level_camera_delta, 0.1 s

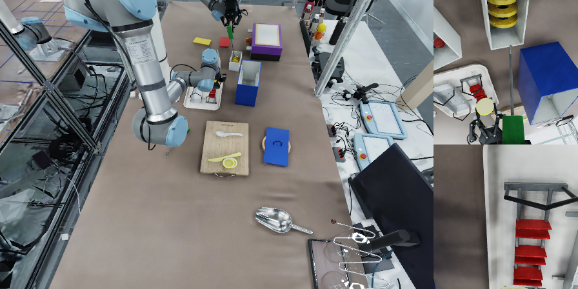R -1 912 1088, 10 89 45, -99 6 9, 57. L 90 731 1354, -2 59 -81, 95 -24 -21, 26. Camera 994, 1 82 57, 100 -1 0

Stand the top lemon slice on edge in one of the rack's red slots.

R485512520507500506459 L500500500500500500474
